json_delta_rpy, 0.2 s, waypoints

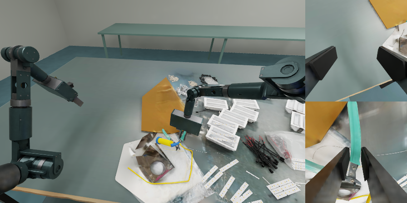R 615 -158 48, 0 1 -100, -46 -89 -1, 19. L 640 374 272, 38 -20 -90, -48 -88 0, 72. Base. Camera 102 1 682, 79 1 -61, 1 -100 0

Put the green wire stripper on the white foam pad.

{"right": {"position": {"x": -4.7, "y": -2.1, "z": -8.9}, "rotation": {"roll": -0.3, "pitch": -0.1, "yaw": 0.1}, "grip": 0.07}, "left": {"position": {"x": 0.1, "y": -0.2, "z": 0.0}, "grip": 0.89}}
